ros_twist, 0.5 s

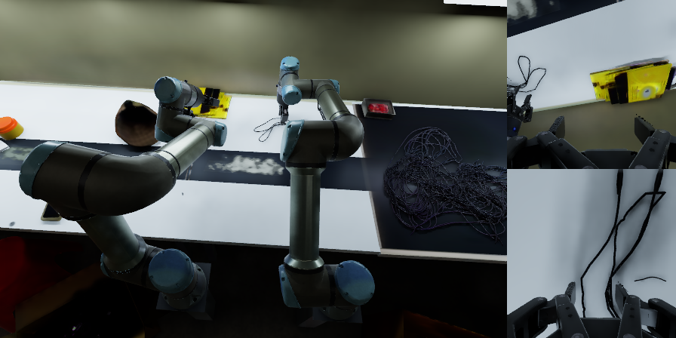R 793 -72 26, -1 0 -100, -99 -12 1, 54. L 647 254 258, 66 -18 -73, 26 97 0, 88. Camera -199 31 1067, 55 1 -84, 6 -100 2

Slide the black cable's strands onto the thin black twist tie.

right_twist: {linear: {x: -0.002, y: 0.000, z: -0.013}, angular: {x: 0.00, y: 0.00, z: 0.00}}
right_gripper: {position: 0.054}
left_twist: {linear: {x: 0.000, y: 0.000, z: 0.000}, angular: {x: 0.00, y: 0.00, z: 0.00}}
left_gripper: {position: 0.088}
